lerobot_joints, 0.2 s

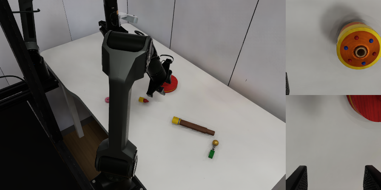R joints 38 108 -64 -33 36 -45, 356 -106 99, 43 -3 -90, 86 30 40, 46. L joints -15 105 -78 0 67 -26, 342 227 149, 0 -1 -100, 21 -98 1, 83. Camera -134 -582 702, 45 57 -69, 78 -62 0
{"right_j1.pos": 38.2, "right_j2.pos": 108.5, "right_j3.pos": -64.4, "right_j4.pos": -33.1, "right_j5.pos": 35.8, "right_j6.pos": -45.0, "right_grip.pos": 46, "left_j1.pos": -14.6, "left_j2.pos": 104.9, "left_j3.pos": -77.5, "left_j4.pos": -0.3, "left_j5.pos": 67.5, "left_j6.pos": -26.3, "left_grip.pos": 83}

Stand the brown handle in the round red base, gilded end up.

{"right_j1.pos": 36.9, "right_j2.pos": 109.3, "right_j3.pos": -63.4, "right_j4.pos": -36.7, "right_j5.pos": 41.0, "right_j6.pos": -46.6, "right_grip.pos": 47, "left_j1.pos": -14.6, "left_j2.pos": 104.9, "left_j3.pos": -77.5, "left_j4.pos": -0.3, "left_j5.pos": 67.5, "left_j6.pos": -26.3, "left_grip.pos": 84}
